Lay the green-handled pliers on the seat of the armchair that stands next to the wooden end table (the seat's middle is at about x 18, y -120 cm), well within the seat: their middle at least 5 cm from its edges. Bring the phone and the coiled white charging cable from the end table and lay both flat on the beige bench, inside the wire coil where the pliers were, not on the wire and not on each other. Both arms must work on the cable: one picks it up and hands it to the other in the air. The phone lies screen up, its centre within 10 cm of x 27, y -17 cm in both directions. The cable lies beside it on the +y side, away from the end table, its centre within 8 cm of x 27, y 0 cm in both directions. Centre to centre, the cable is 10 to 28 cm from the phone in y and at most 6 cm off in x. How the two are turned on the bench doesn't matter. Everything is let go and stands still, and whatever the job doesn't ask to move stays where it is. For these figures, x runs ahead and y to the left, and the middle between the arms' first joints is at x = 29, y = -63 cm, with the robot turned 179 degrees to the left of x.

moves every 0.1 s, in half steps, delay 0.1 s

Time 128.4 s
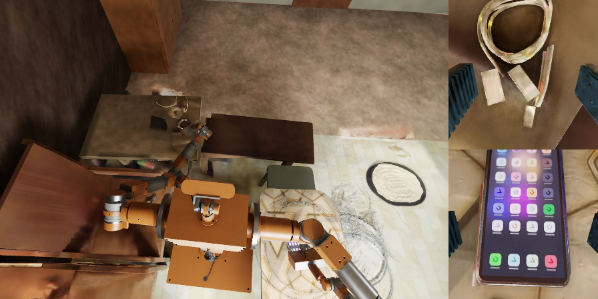C562 R604827274493581559600501510089e626701193 L444828465468581550583499555070e437780358

R500466482 L492540497
R501484490 L500526498
R499498494 L500516498e486504502
L500506500500500500460e488504503
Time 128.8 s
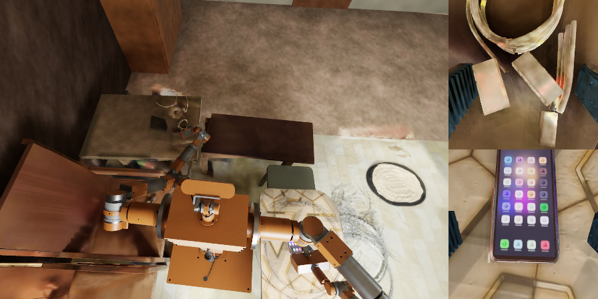C562 R604821271493581558600501510089e626691196 L444835464469581550585500553070e434784356

L498502500500500500460
L500502500500500500460
L500500500500500500460
L498500500500500500460
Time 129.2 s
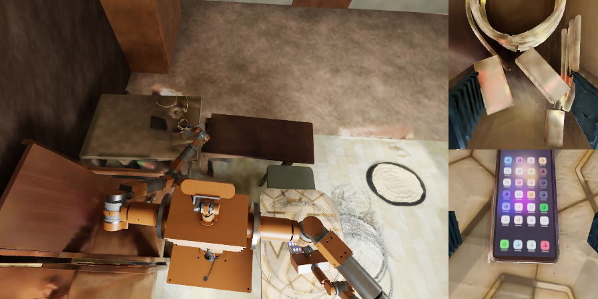C562 R604821271493581558600501510089e626691196 L443836464469581550585500552051e433784357

L500500500500500500460
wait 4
R493498513502498500500 L500492498
R487496526502496500500 L502482496
R474494553504492500500 L509466489500504500490
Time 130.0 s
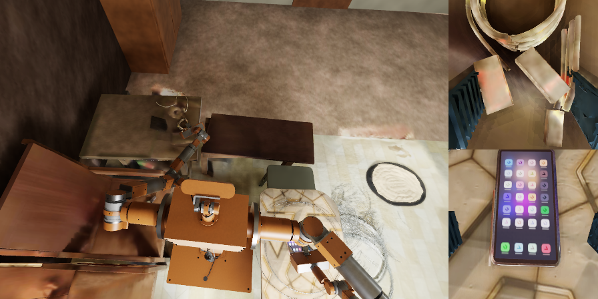C562 R603821272493581558599501510089e626693195 L443835464469581550585500553051e433784356

R463492577506486501500 L512454484500506500490
R453488600508484503500 L521454469500518500490
R446486611510482503500 L529456454502530498490
R443484619512482503500 L537474437500542498490
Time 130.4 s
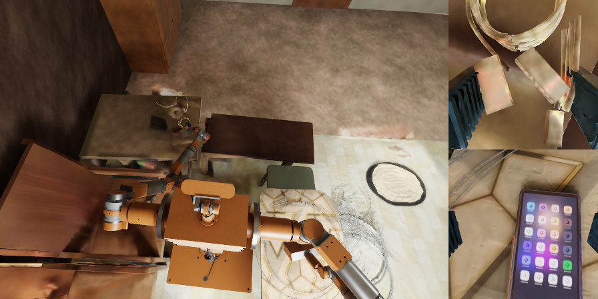C562 R594819289486579560598502520089e629706195 L447825459474581554590500543050e433788352

R443486619510482501500 L544486428500554500490
R443484621510482501500 L545492422500558500490
R444482623512480503500 L547494418500558500490
R443480621512480503500 L547494420500560500490
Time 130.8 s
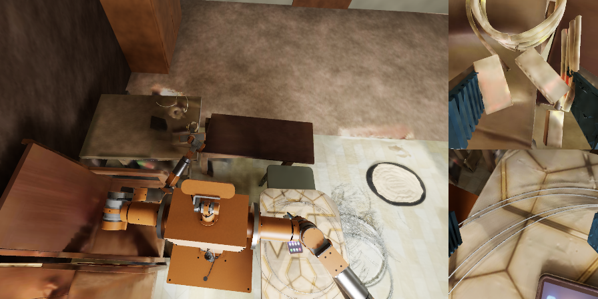C562 R582817313476575561594502534089e633739202 L457821444498580559600499504050e426798339

R441482619512480501500 L545494420500560500490
R433476616510478501500 L543492421500560500490
R426472607508474501500 L543492421500560500490
R416466596508466499500 L543492423500558502490
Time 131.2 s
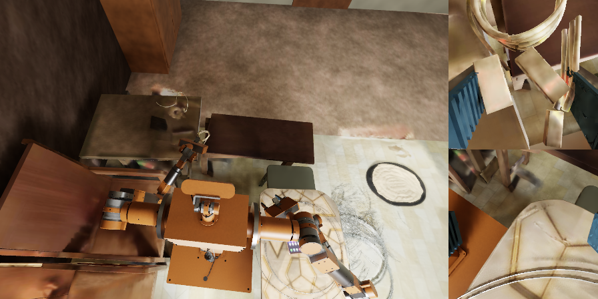C562 R567814336465572560587501550089e635774228 L467819426526581554591499458050e415804332

R409464583502462496500 L543490423500560500490
R402464574499460494500 L543490423502560500490
R394456577502458496500 L543490423502558500490
R394454579502458496500 L545490420500560500490
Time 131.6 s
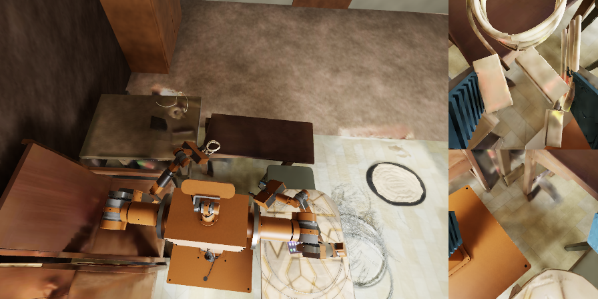C562 R548809352452574546569499573089e627797270 L478817408547580536562500421050e405805333

R396458574499458494500 L545490420500560502490
R393458571499458494500 L543490423500560500490
R393460569500456496500 L544490425500560500490
R397464566498456496500 L537490435500550500490
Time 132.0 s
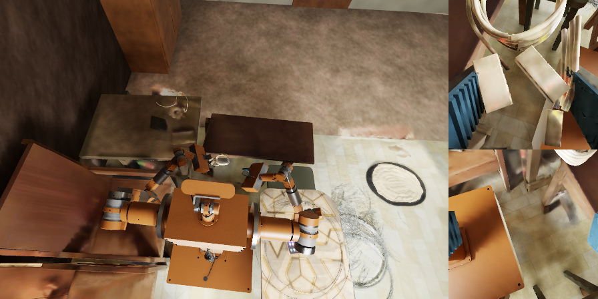C562 R525801366443578527542499591089e611799311 L488815390558580511519500402050e399803339

R403468566497460494500 L530492446502542500490
R418484554497468494500 L520496465502528500490
R434500540498474496500 L514496480500516500490
R460520523500484498500 L507498491500508500490
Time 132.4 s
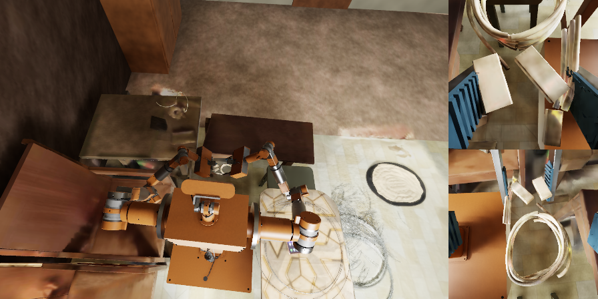C562 R506797378441580509515500599089e595791335 L494814379559580495492500400050e399800345

R479534510500492498500
R492530503
R498520498
R502510498
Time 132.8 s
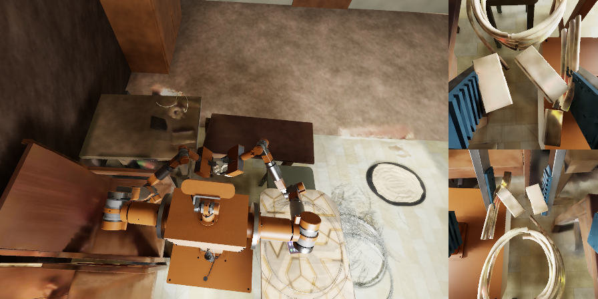C562 R502803380441581505509500600089e592790337 L495814379559581494490500401050e400799346

hold
hold
hold
R500516500
R500530500500502500500
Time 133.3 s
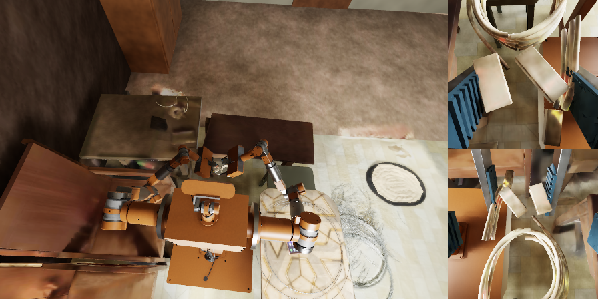C562 R502804380441581505508500600089e592791335 L495814379559581494489500401050e400799346

R500544498
R500550498500502500500
R500536498
R502520498
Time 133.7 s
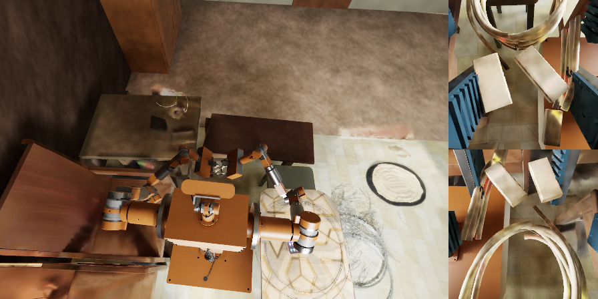C562 R502812380441581506510500599089e593794331 L495814379559581494489500401050e400799346

R502510498500500500460
R500504500500500500460
R500500500500500500460
R500500498500500500460
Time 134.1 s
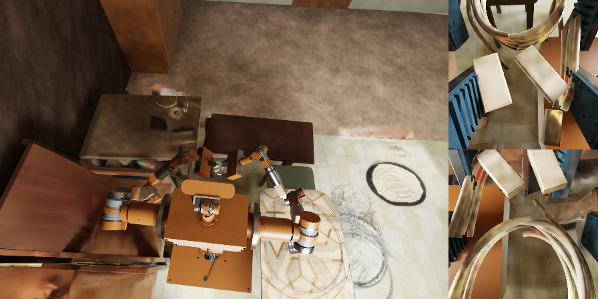C562 R502814380441581507510499599080e594795329 L495814379559581494489500401050e400799346

R500500500500500500460
hold
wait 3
L500500498500500500526
L500500500500500500526
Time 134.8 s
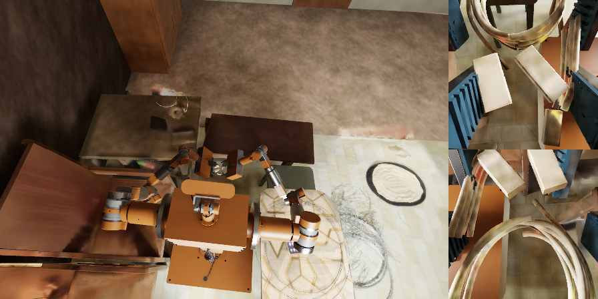C562 R502814380441581507510499599080e594795329 L495814379559581494489500401052e400799346

L500500500500500500520
L500500498500500500508
hold
hold
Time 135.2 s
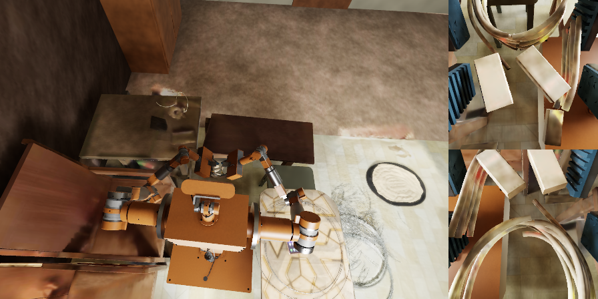C562 R502814380441581507510499599080e594795329 L495814379559581494489500401074e400799346

hold
L496494500
L490488501
R515500490500508502490 L482474502
R530500480502514502490 L474462505
R556502465502522504490 L467450508
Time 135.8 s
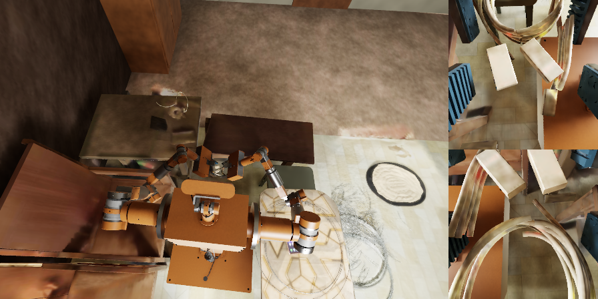C562 R504814379441580509513499599080e596797326 L492810379559581494489500401074e399798348

R577500453503530506490 L459444507
R596502443503538506490 L464450506
R605502436503542506490 L470458505
R609506433503542506490 L480470504
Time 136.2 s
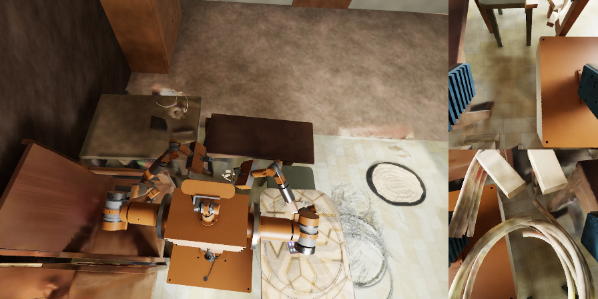C562 R521814369442577525538498593080e609801305 L484799380559580494489500401074e396795353

R607504433505542506490 L488482503
R607504431503542506490 L494492501
R609504431503542506490
R606508427500542504490
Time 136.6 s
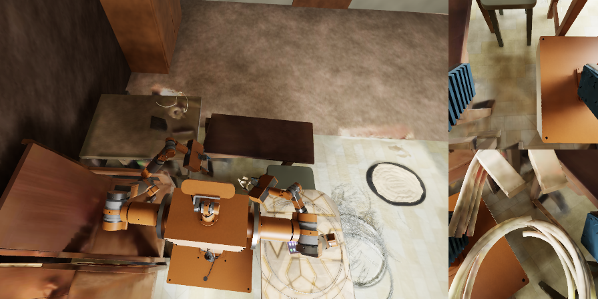C562 R544813356449572547566498575080e625798270 L482796380559580494489500401074e395793355

R606506427500542504490
R608510425498536504490
R606514421496530502490
R603518418492526499490
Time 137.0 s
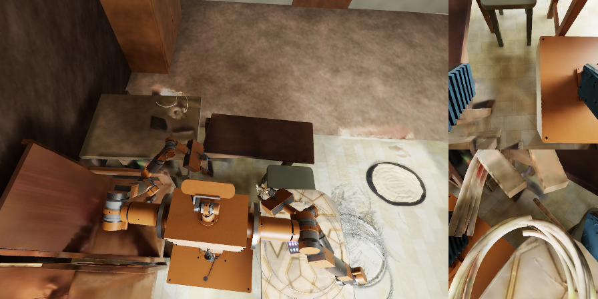C562 R567813342462569562585500552080e637777233 L482796380559580494489500401074e395793355

R603516418490520497490
R601520416490516497490
R603522414488516497490
R603518418488516497490
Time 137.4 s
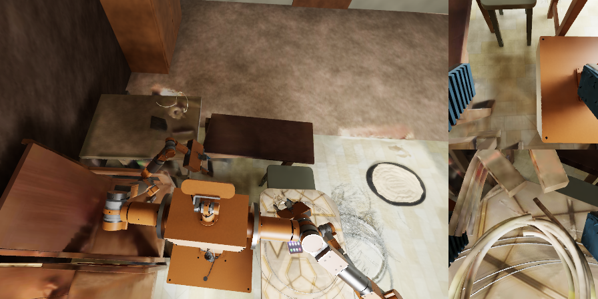C562 R589815327473572564593501538080e645742213 L482796380559580494489500401074e395793355

R601520414488516497490e515344486
R601518416490516497490e517356508
R601518418490516497490
R601518418490516497490
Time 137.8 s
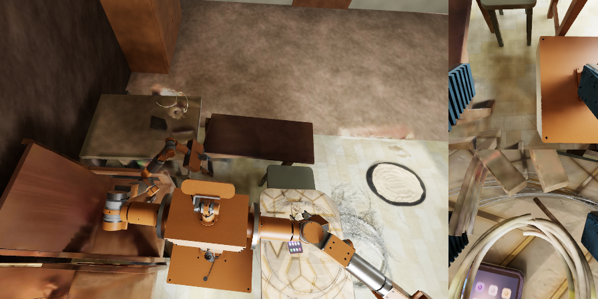C562 R612818311483575563597502525080e650710212 L482796380559580494489500401074e395793355

R601520414488514497490
R593520419490514497490
R585524420490512497490
R568530440494510499490
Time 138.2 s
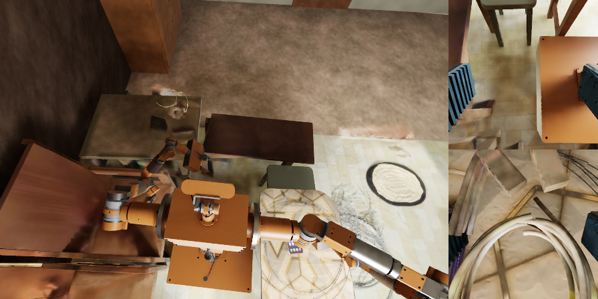C562 R633821295491579561599501514080e656691224 L482796380559580494489500401074e395793355

R546540446494506499490
R524544465
R508548479
R503538488
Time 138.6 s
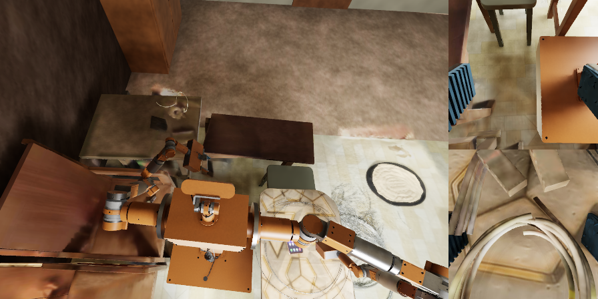C562 R642830285495581558600500510080e658692227 L482796380559580494489500401074e395793355

R502528496
R500518498
R500510502
R500504500
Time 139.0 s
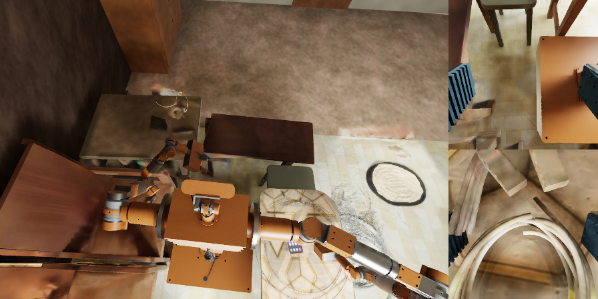C562 R642835284494581558600500510080e659699224 L482796380559580494489500401074e395793355

hold
hold
hold
R500500502500502500514
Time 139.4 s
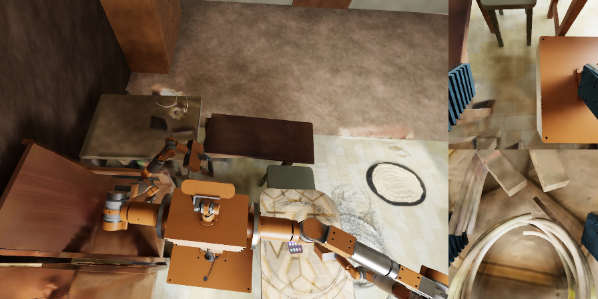C562 R642835284494581558600500510080e659699224 L482796380559580494489500401074e395793355

R500500500500502500509
R500500500500500500506
hold
hold
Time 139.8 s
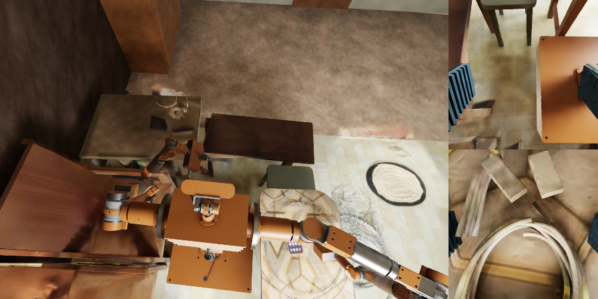C562 R642835284494581558600500509089e658699224 L482796380559580494489500401074e395793355

hold
R500492498
R501482494
R500464486
R502452480
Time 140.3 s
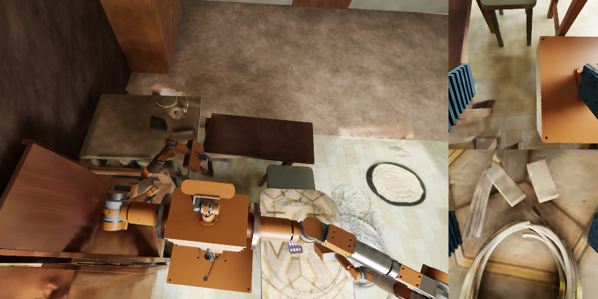C562 R642832283494581559600500509089e658696225 L482796380559580494489500401074e395793355

R503442475
R503436473
R500440468
R503444473
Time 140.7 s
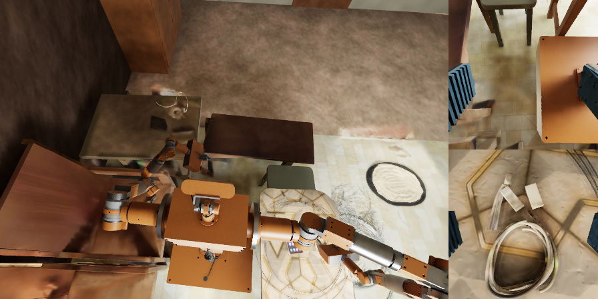C562 R642819280495581559600500509089e657682231 L482796380559580494489500401074e395793355

R502462480
R503478488
R501490494
hold
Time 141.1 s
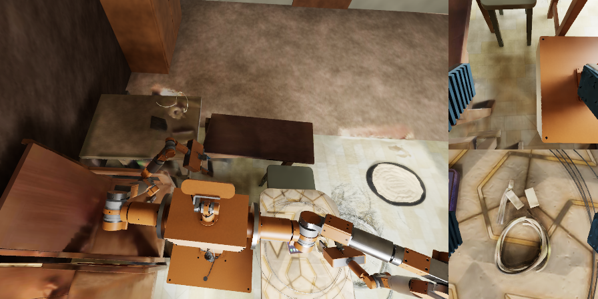C562 R643812276495581558600500509089e655674234 L482796380559580494489500401074e395793355

hold
hold
hold
hold
